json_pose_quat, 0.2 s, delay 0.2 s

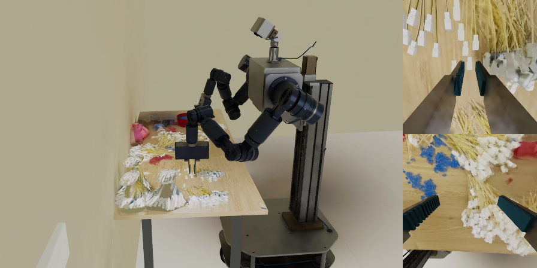R 315 -430 128, 31 1 -95, 0 -100 -1, 92. L 394 68 35, -1 -19 -98, -100 6 0, 18. Camera 522 1777 855, -10 -93 -34, -99 10 0
{"right": {"position": [0.315, -0.430, 0.128], "rotation": [0.004, -0.988, -0.002, -0.157], "gripper": 0.092}, "left": {"position": [0.394, 0.068, 0.035], "rotation": [0.070, 0.683, -0.724, 0.065], "gripper": 0.018}}

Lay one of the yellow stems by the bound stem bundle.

{"left": {"position": [0.394, 0.069, 0.030], "rotation": [0.069, 0.683, -0.724, 0.064]}}
